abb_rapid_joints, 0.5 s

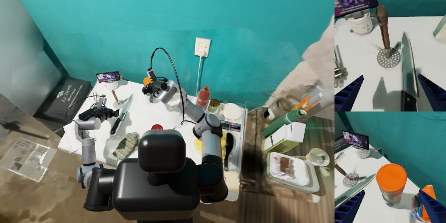R joints -82 -26 40 -73 -43 63 -64, 625 52 232, 71 42 -57, 51 -86 -1, 100. L joints -22 31 18 -103 43 72 106, 533 327 101, 77 -21 -60, -27 -96 -1, 103. Camera -122 -38 1167, 50 -1 -87, -2 -100 0
T_ROB_R: MoveAbsJ [-81.5,-26.0,39.7,-73.5,-43.5,62.7,-63.6], vmax, fine, tool0;
T_ROB_R: g_MoveTo 100.0;
T_ROB_L: MoveAbsJ [-22.0,30.7,18.0,-102.7,42.7,71.5,105.8], vmax, fine, tool0;
T_ROB_L: g_MoveTo 103.4;

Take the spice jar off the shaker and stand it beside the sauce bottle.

T_ROB_R: MoveAbsJ [-85.5,-18.1,40.8,-54.1,-44.1,53.4,-70.2], vmax, fine, tool0;
T_ROB_R: g_MoveTo 59.2;
